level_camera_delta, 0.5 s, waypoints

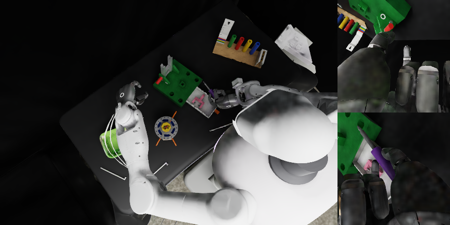R 215 1139 332, -50 56 67, 77 -7 63, 17, tips -41 -83 193, -39 -109 194, -22 -78 94, -2 -80 88, 17 -86 79. L -134 1061 323, 37 86 34, -67 0 74, 30, tips -52 77 191, -51 117 191, -27 82 91, -7 83 86, 12 89 76. Camera 1208, -1 98 20, 100 1 0

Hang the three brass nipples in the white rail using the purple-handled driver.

R483495468483498505483t500500500 L500500500500500500499t500500500i500501500
